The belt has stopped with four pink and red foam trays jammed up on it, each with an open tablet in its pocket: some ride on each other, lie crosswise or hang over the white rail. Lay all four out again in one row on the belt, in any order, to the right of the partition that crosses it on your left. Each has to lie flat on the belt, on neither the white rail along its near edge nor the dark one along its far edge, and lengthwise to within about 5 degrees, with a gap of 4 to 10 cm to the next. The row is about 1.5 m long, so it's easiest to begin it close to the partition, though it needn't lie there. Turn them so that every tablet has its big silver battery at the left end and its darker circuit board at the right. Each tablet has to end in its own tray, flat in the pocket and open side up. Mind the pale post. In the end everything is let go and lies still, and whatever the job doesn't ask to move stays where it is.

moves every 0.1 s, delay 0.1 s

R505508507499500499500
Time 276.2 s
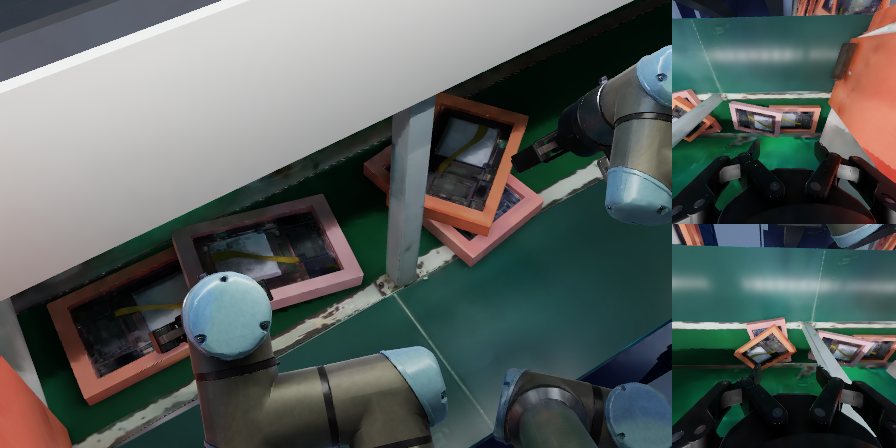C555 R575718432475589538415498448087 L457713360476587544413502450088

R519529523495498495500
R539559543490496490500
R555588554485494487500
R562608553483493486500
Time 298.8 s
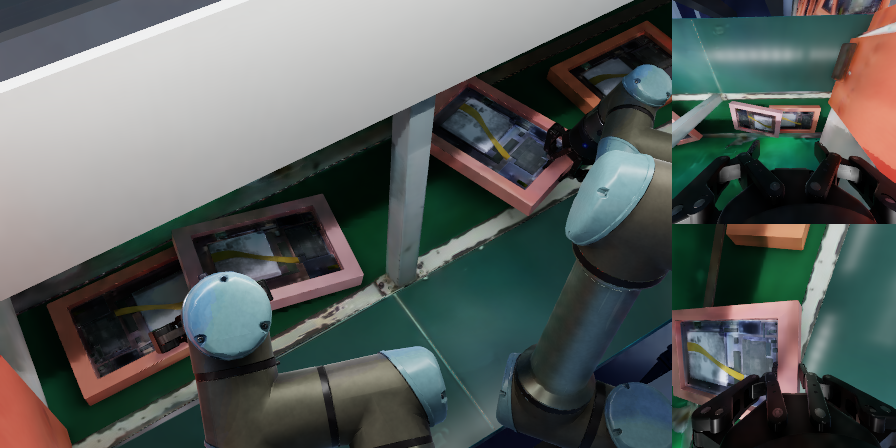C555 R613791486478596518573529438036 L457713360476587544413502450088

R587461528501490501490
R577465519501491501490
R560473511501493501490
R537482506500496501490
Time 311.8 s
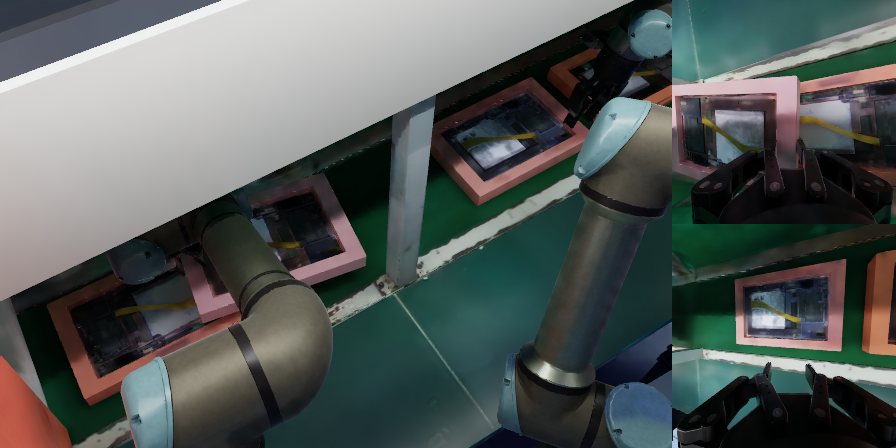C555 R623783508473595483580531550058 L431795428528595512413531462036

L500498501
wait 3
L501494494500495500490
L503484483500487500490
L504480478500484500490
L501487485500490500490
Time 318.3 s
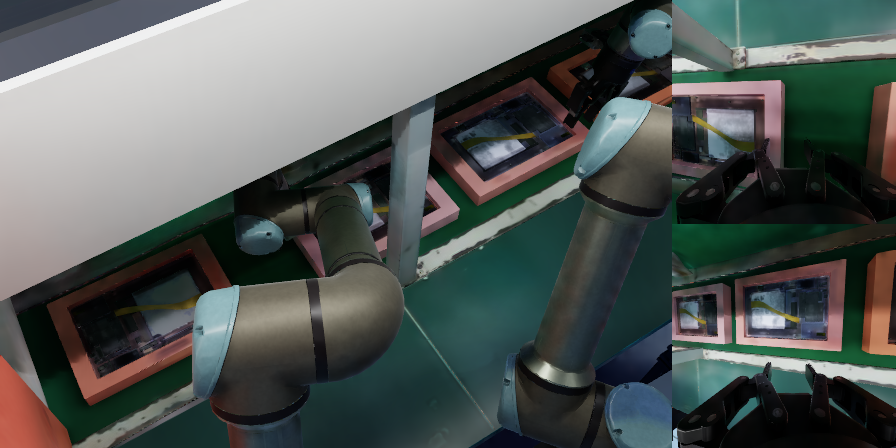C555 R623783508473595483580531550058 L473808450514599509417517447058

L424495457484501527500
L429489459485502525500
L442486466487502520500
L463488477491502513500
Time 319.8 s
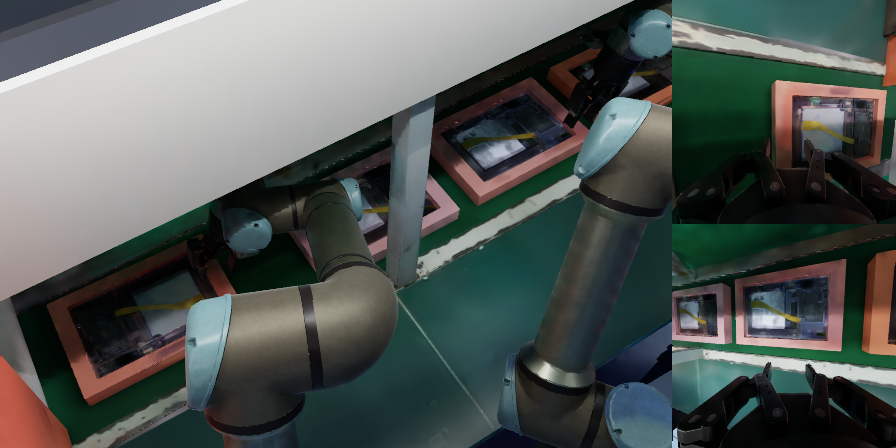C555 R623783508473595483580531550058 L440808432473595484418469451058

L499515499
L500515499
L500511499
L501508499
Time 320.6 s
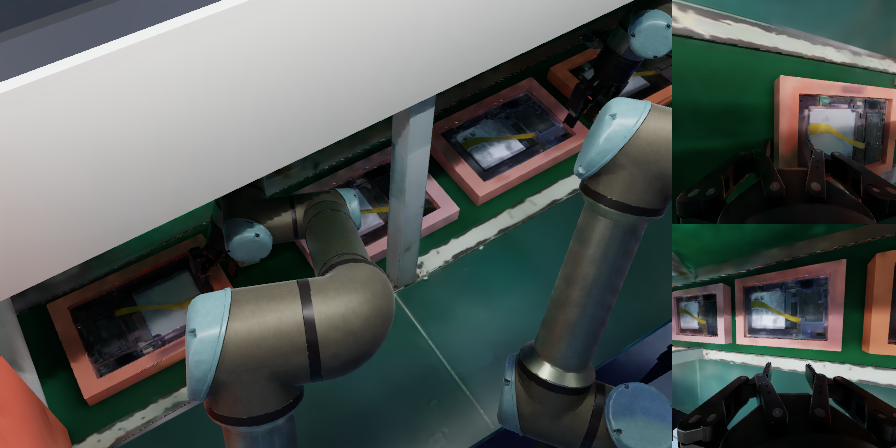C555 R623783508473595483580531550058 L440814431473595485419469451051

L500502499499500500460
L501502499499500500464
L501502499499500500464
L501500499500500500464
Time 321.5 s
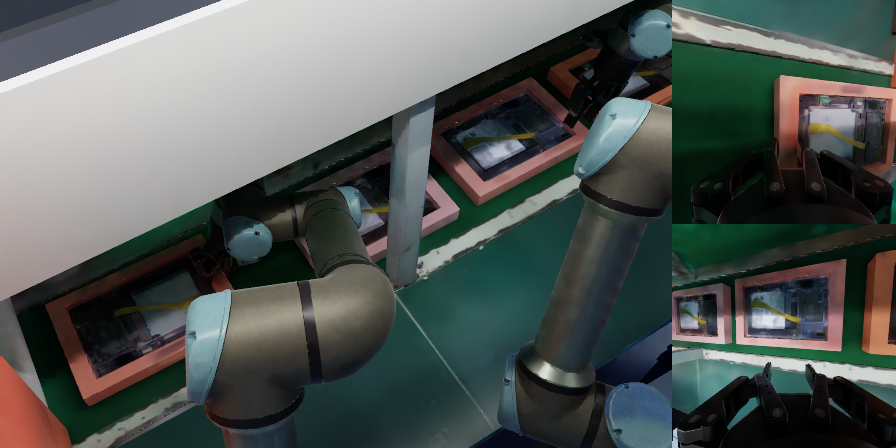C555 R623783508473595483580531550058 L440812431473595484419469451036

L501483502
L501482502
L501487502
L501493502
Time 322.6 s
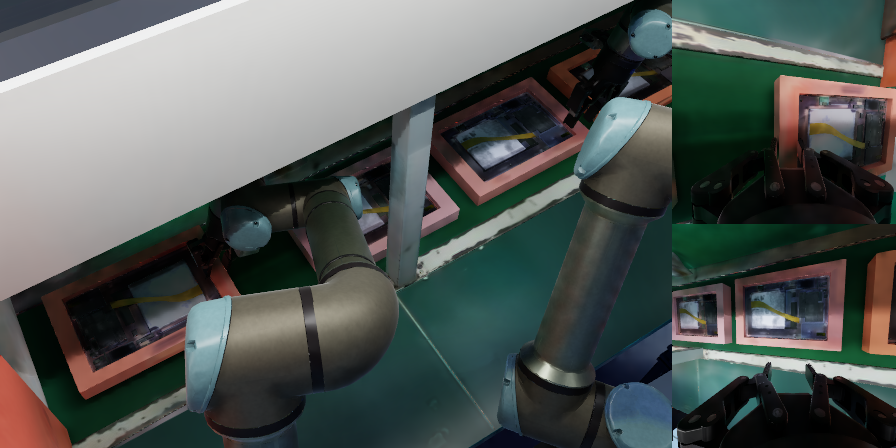C555 R623783508473595483580531550058 L440805431473595484419469451036

hold
L500497500499491500490
L499495499499483500490
L498494499500477500490
L497496496500477500490
L496496496500477500490
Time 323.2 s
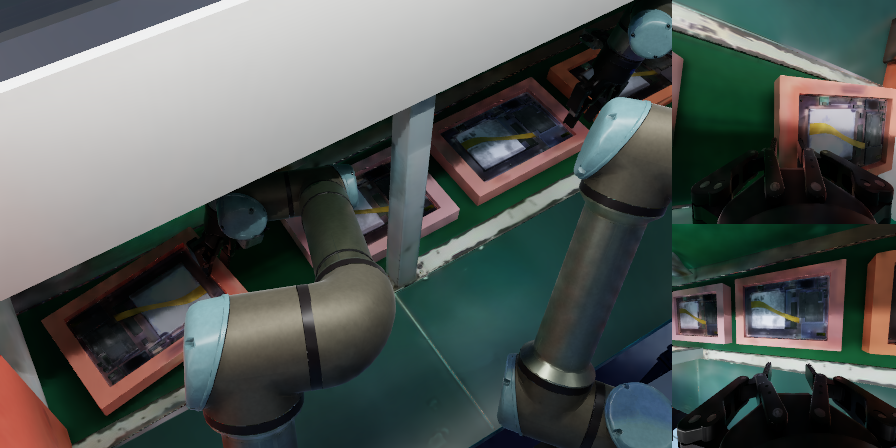C555 R623783508473595483580531550058 L440803431477595479431469435036

L495496496500477499490
L493496495500477499490
L493496495500477500490
L492496494499477500490
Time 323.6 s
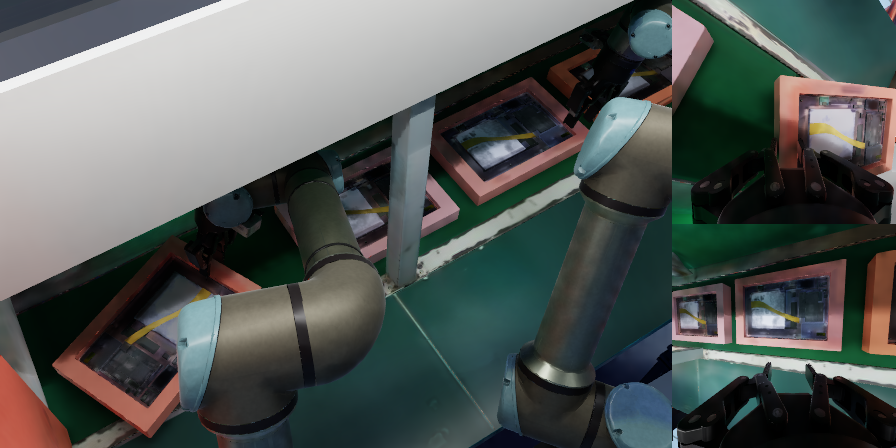C555 R623783508473595483580531550058 L438801429485595474452469418036

L492497494499477500490
L491497493500477499490
L491497493500477500490
L490497493500477500490
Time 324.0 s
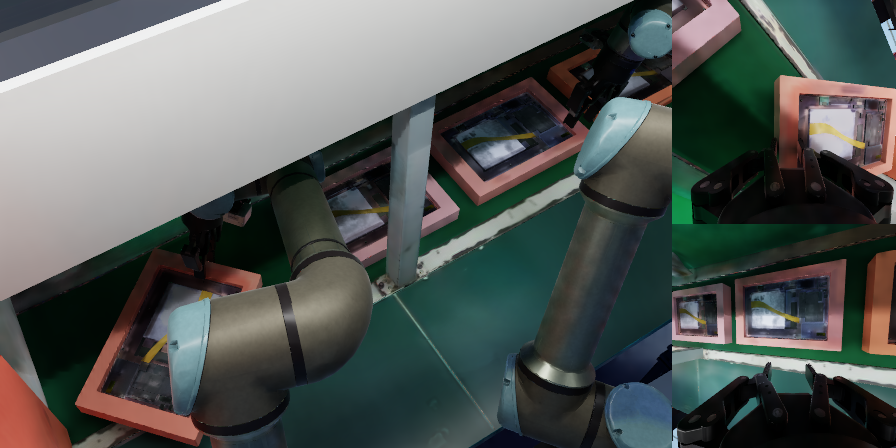C555 R623783508473595483580531550058 L435799427493595470478469407036

L489497493499476500490
L488498492500476500490
L488498492500477500490
L488498492500477500490
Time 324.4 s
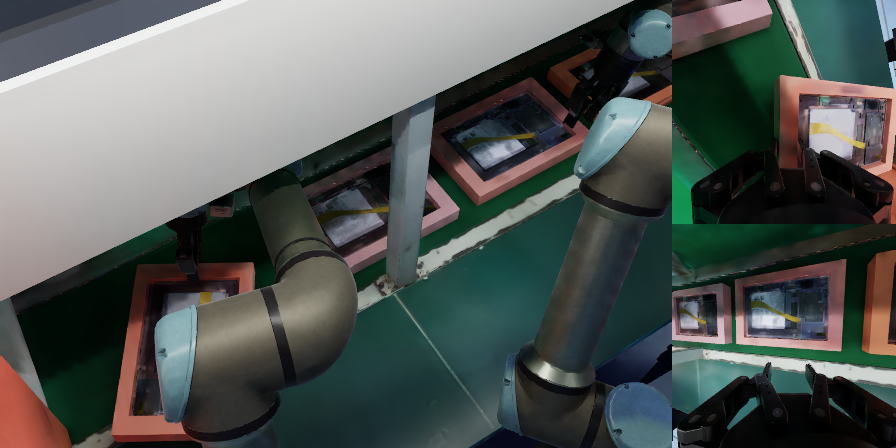C555 R623783508473595483580531550058 L431798425502595469507469405036

L488498492500477499490
L487499491500477499490
L487499491500477499490
L487499491499477500490
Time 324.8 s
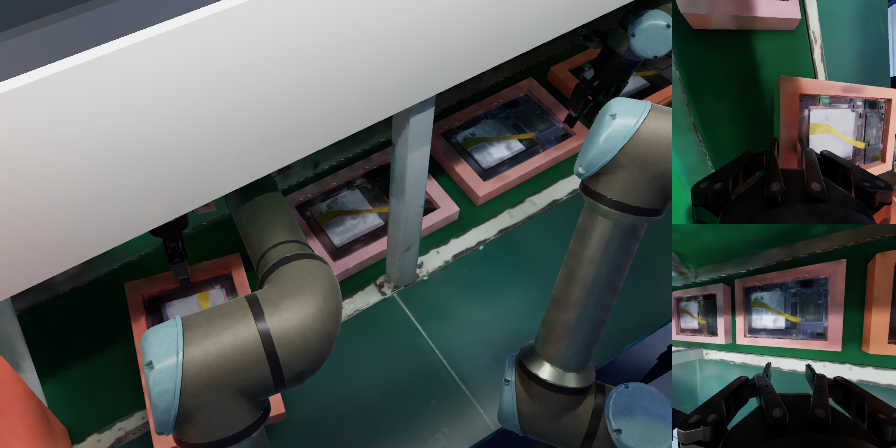C555 R623783508473595483580531550058 L427797422511595471534470411036

L487499492499477500490
L487500492499477500490
L486500492500477499490
L486501491500478499490
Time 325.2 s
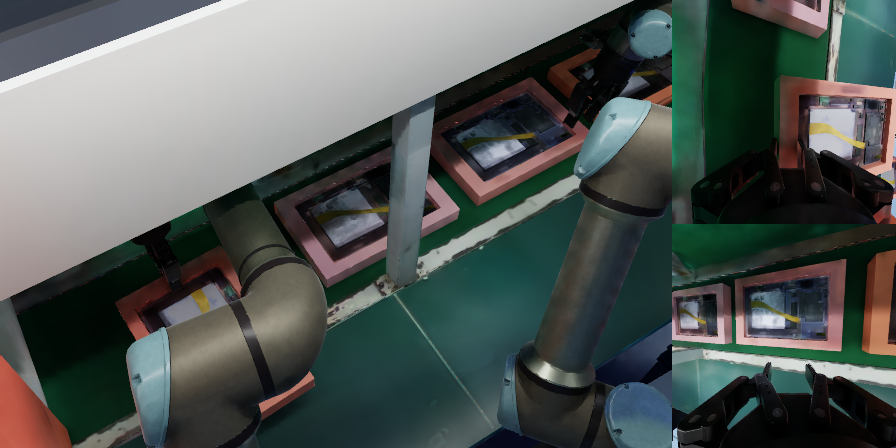C555 R623783508473595483580531550058 L422796419518595475558469425036

L486501491500478500490
L487502491500478500490
L487502491500478500490
L487500491500478499490
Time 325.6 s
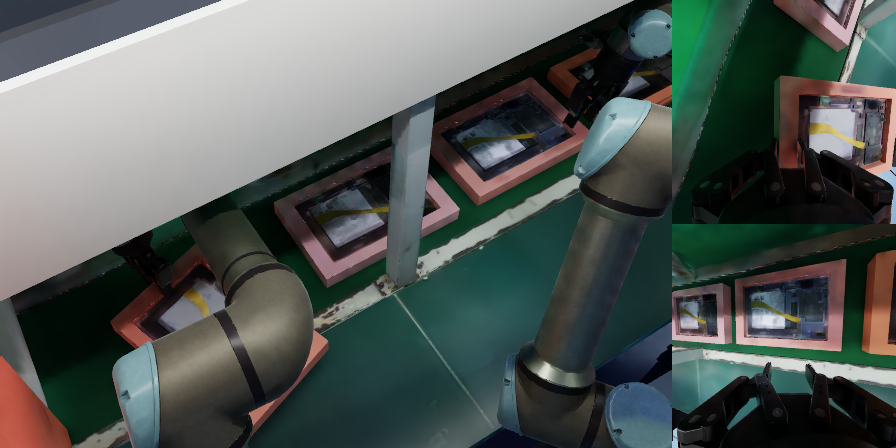C555 R623783508473595483580531550058 L417796415525595481577469444036

L487501491500478500490
L487502491500477499490
L486502491500477500490
L486502492500477499490
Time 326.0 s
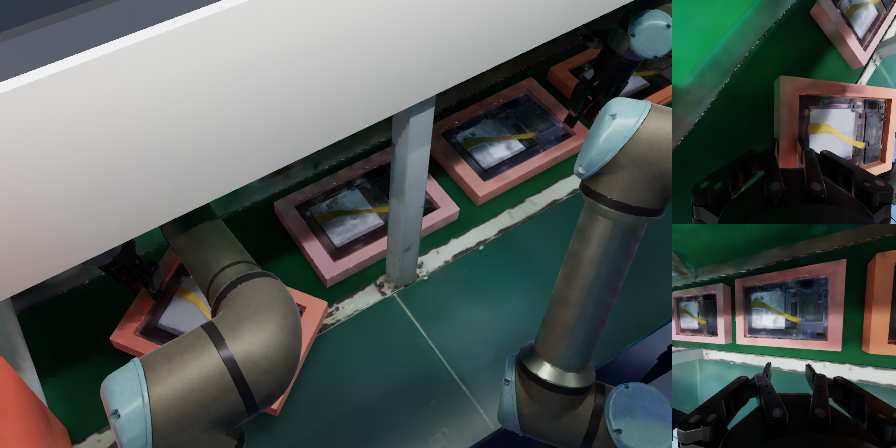C555 R623783508473595483580531550058 L413797412529595489589469467036

L487504491500477500490
L488504492500477500490
L488505491500477500490
L488506492500477500490
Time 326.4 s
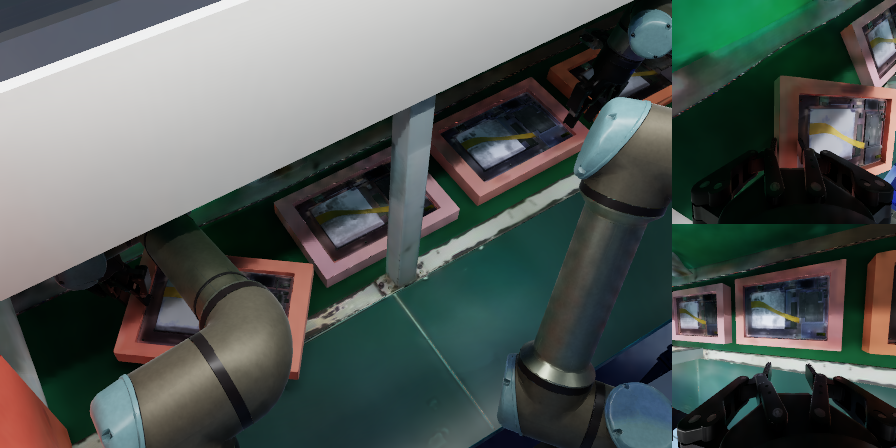C555 R623783508473595483580531550058 L408798409531595498595469495036

L489507492501477500490
L490508493500477500490
L491508494500477499490
L492510494500477499490
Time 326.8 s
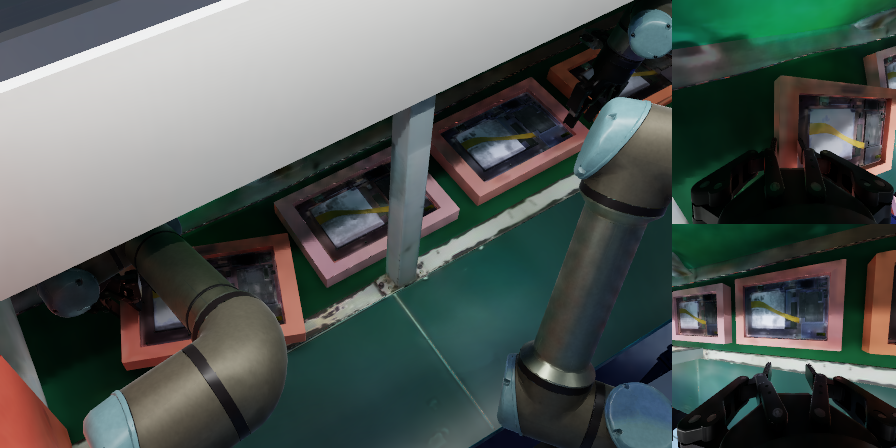C555 R623783508473595483580531550058 L404801407530595507593470522036

L494512495501477499490
L496511496501480500490
L497510497500484500490
L499509498500492500490
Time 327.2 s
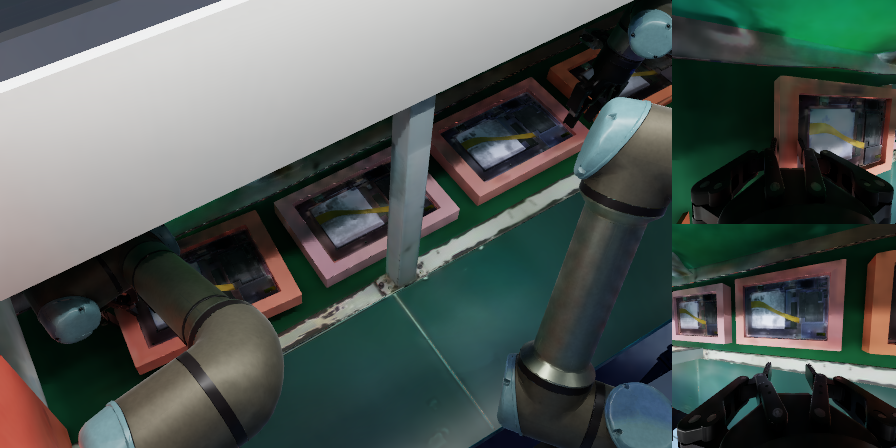C555 R623783508473595483580531550058 L402805405527595515583469546036

L499511499500497500490
L500513500
L500515499
L500514499
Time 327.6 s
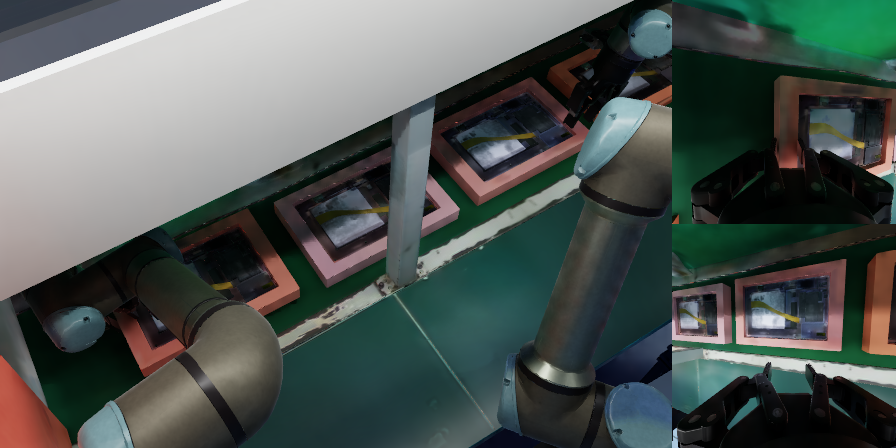C555 R623783508473595483580531550058 L401808405526595516581470550036

L500514499
L500510500
L500509499
L500508499
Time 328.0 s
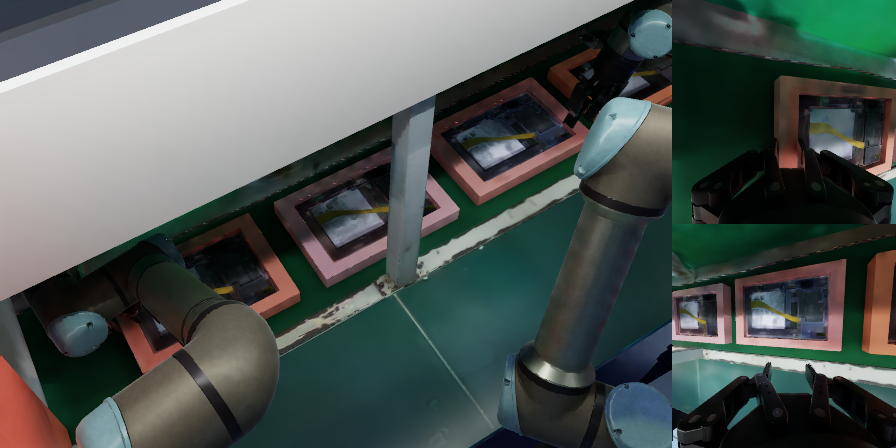C555 R623783508473595483580531550058 L401812405526595516581470550036

L500507499500500499522
L500504499500500499522
L500502499500500499522
L500501500500499500517
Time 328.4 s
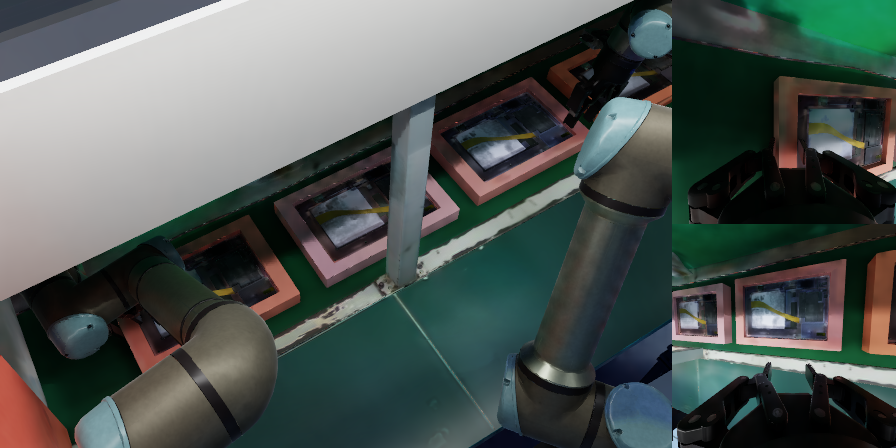C555 R623783508473595483580531550058 L402813405526595516581469550047

L500501500500499500505
hold
hold
hold
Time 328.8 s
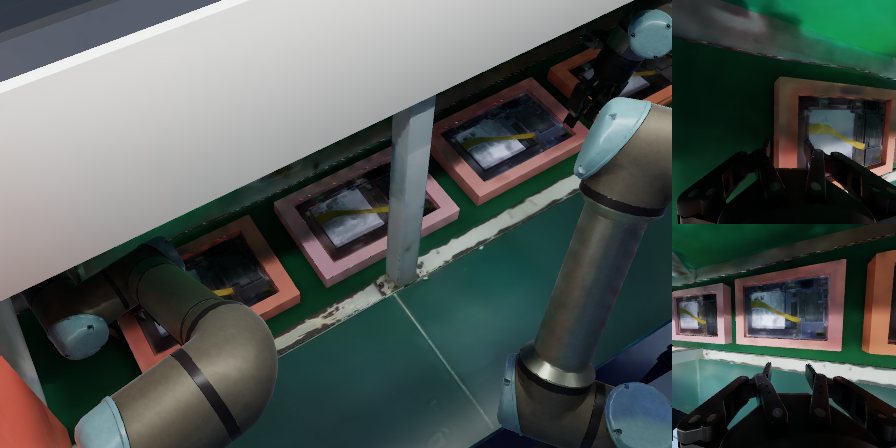C555 R623783508473595483580531550058 L401814405526595517580469551058

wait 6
L500496500
L500491500
L500486500
L499482501
L499481501
L499481501
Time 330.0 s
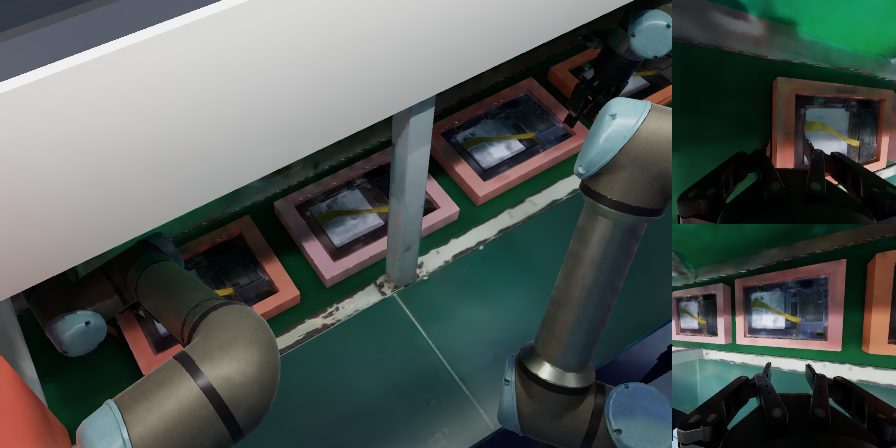C555 R623783508473595483580531550058 L402810404526595516580469551058

L499487501
L499493501
L499497501
L499497501
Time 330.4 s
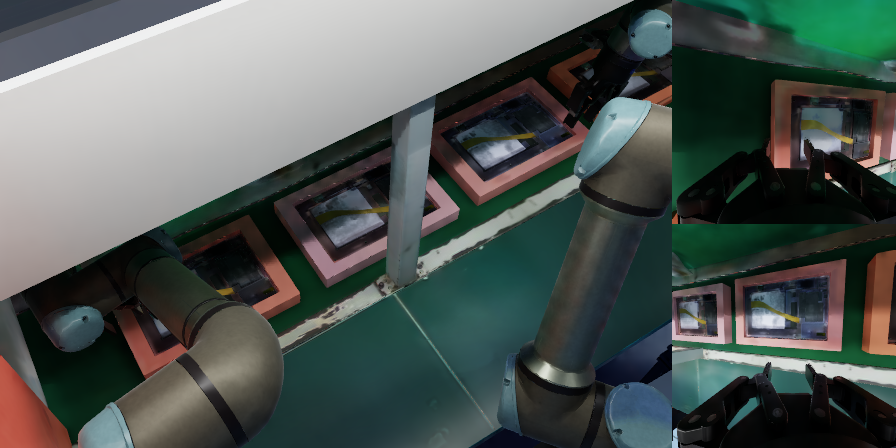C555 R623783508473595483580531550058 L402807404526595516580469551058

L499497501
L499498501
hold
hold
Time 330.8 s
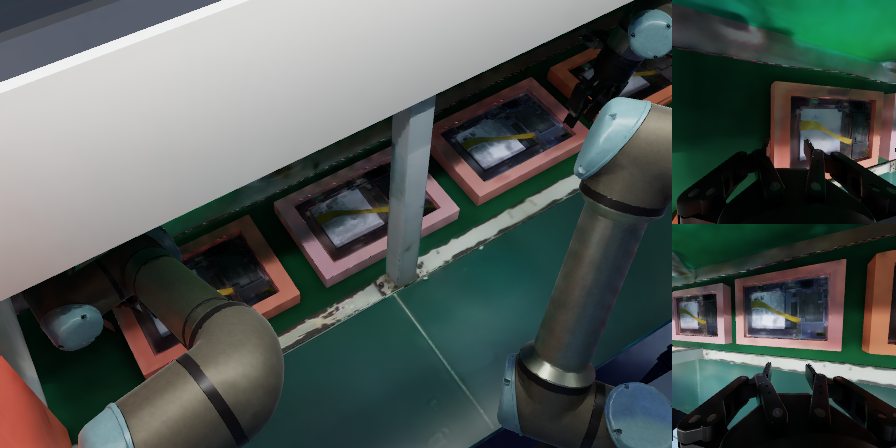C555 R623783508473595483580531550058 L401806405526595517580469551058

hold
L506493494
L520477481
L539459462
L553449448
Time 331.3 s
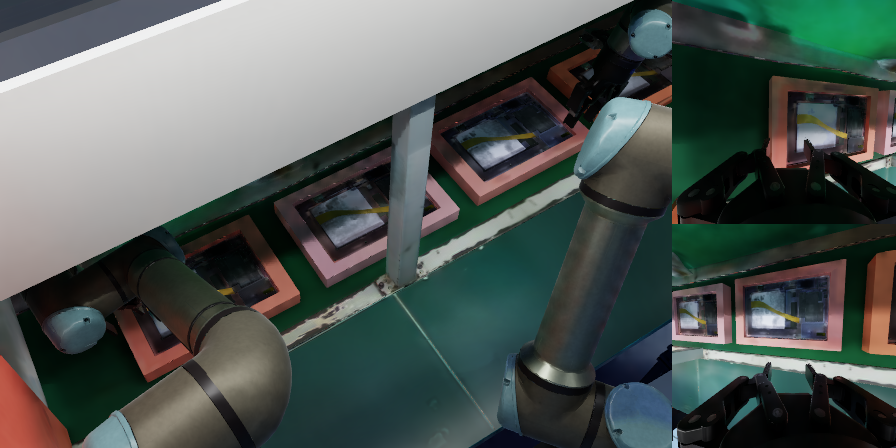C555 R623783508473595483580531550058 L406801401526595517580469551058

L559451441
L554462445
L538478461
L518492482
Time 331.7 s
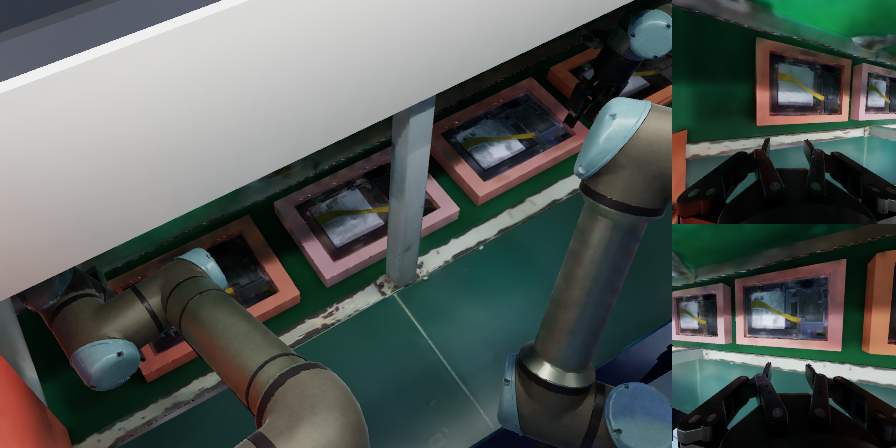C555 R623783508473595483580531550058 L425784381526595517580469551058

L505499496
hold
hold
hold
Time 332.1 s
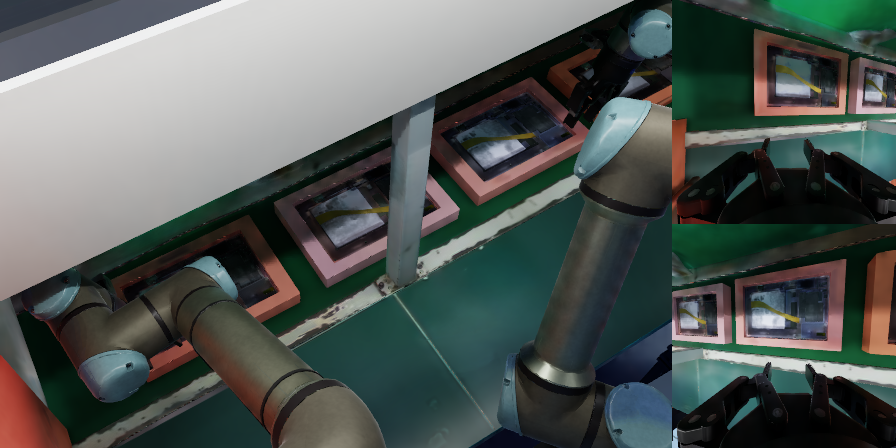C555 R623783508473595483580531550058 L428783378526595517580469551058

hold
hold
hold
hold
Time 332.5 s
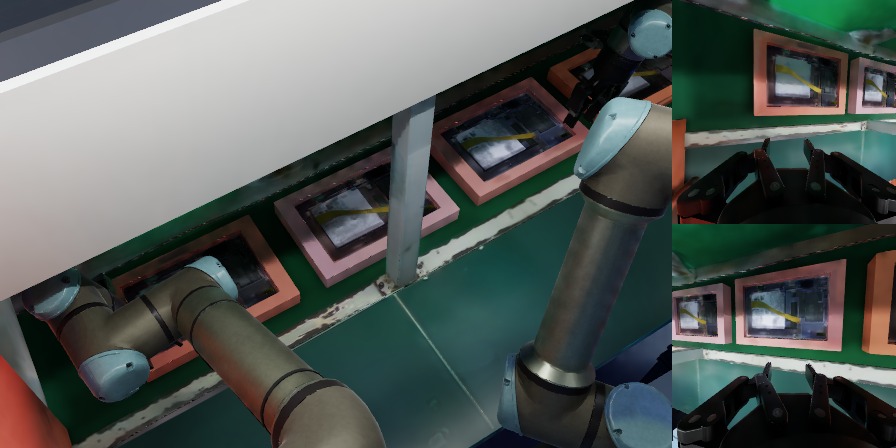C555 R623783508473595483580531550058 L428783378526595517580469551058

hold
hold
hold
hold
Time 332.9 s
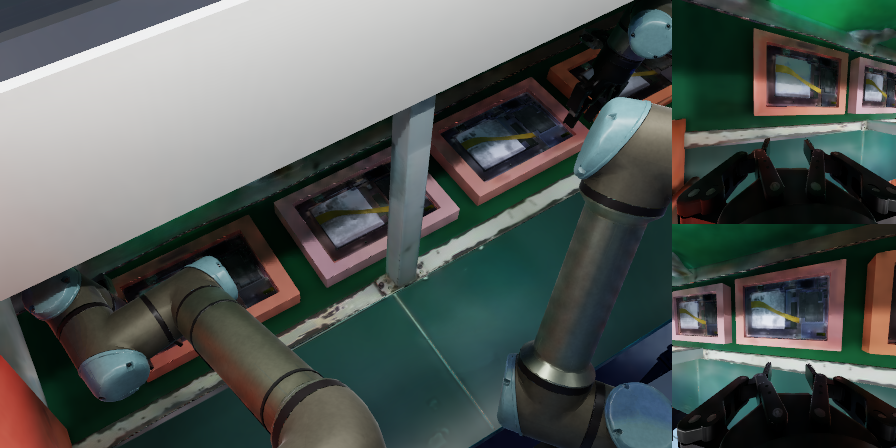C555 R623783508473595483580531550058 L428783378526595517580469551058

hold
hold
hold
hold
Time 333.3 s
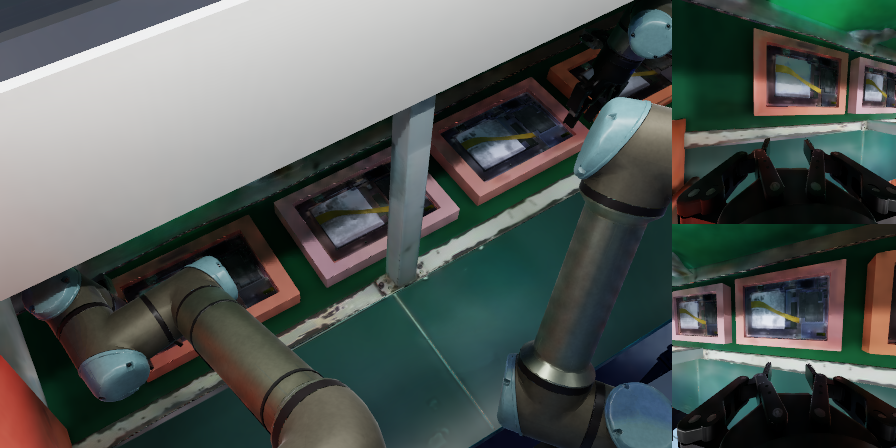C555 R623783508473595483580531550058 L428783378526595517580469551058

done
